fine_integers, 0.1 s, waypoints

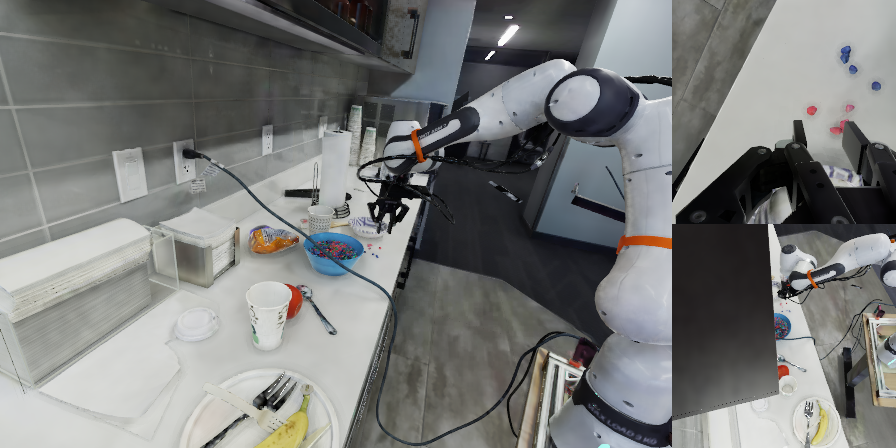R 612 -258 73, 0 0 -100, 68 73 0, 35. Camera 198 637 500, 51 -76 -40, -80 -60 11
61182,-25834,7335,-11480,-29192,-16,3453

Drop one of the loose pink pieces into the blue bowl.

61190,-26097,7148,-11478,-29259,45,3421
